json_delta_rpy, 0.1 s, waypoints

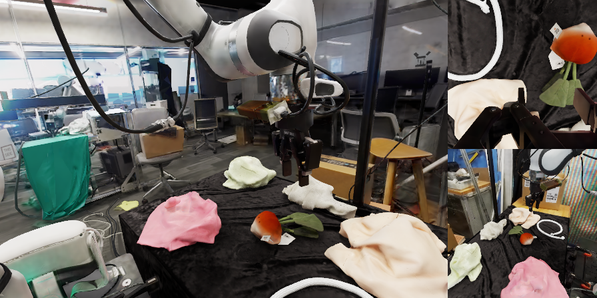R 521 -13 210, 2 -2 -100, 24 97 -2, 57. Camera 157 -314 423, 50 81 -29, 83 -54 -8

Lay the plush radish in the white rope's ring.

{"arm": {"position": {"x": 40.5, "y": 42.9, "z": -46.8}, "rotation": {"roll": 1.5, "pitch": 1.2, "yaw": -6.7}, "grip": 0.66}}
